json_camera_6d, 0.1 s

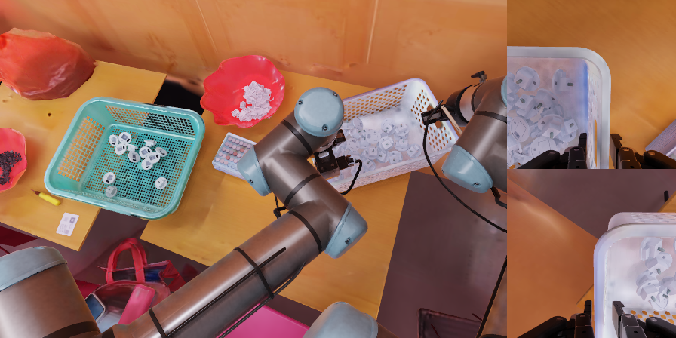R 422 -128 825, 5 -6 100, -95 29 7, 26. L 139 -41 849, 12 16 98, -95 29 7, 28. Camera 865, -18 -38 -91
{"right": {"position": [0.422, -0.128, 0.825], "rotation": [0.293, 0.955, 0.044, -0.955, 0.290, 0.066], "gripper": 0.026}, "left": {"position": [0.139, -0.041, 0.849], "rotation": [0.275, 0.943, -0.185, -0.954, 0.292, 0.067], "gripper": 0.028}}

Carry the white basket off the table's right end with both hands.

{"right": {"position": [0.422, -0.128, 0.824], "rotation": [0.293, 0.955, 0.044, -0.955, 0.290, 0.066], "gripper": 0.000}, "left": {"position": [0.139, -0.041, 0.849], "rotation": [0.274, 0.944, -0.185, -0.955, 0.290, 0.066], "gripper": 0.000}}
